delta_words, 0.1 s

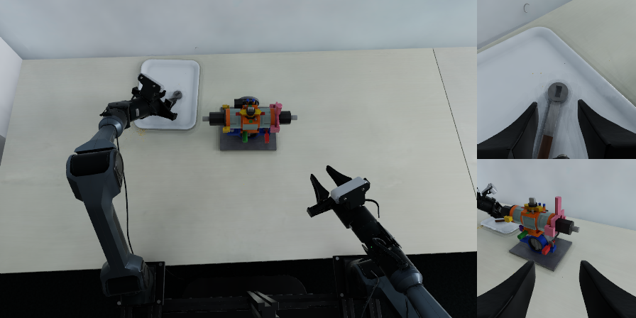R 217 787 242, -44 25 86, 89 1 45, 42. L -215 946 551, 46 60 65, 82 0 -58, 44. Camera 993, 1 94 34, 100 -1 0

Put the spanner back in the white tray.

done
